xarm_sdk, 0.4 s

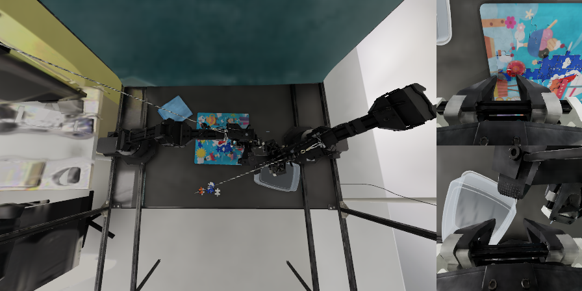R -83 -237 104, 2 -1 -100, 96 28 1, 51. L 3 -133 20, 1 -1 -100, 4 100 -1, 36. Camera -156 -10 807, 20 2 -98, 0 -100 -2
right.set_servo_cartesian([-83.2, -236.6, 104.2, 179.3, 0.9, 106.2])
right.set_gripper_position(692)
left.set_servo_cartesian([2.6, -133.4, 20.1, -179.3, 0.5, 177.8])
left.set_gripper_position(488)

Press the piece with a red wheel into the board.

right.set_servo_cartesian([-83.1, -236.7, 104.1, 179.3, 1.0, 106.2])
right.set_gripper_position(703)
left.set_servo_cartesian([1.6, -133.2, 19.9, -179.2, 0.5, 177.8])
left.set_gripper_position(646)
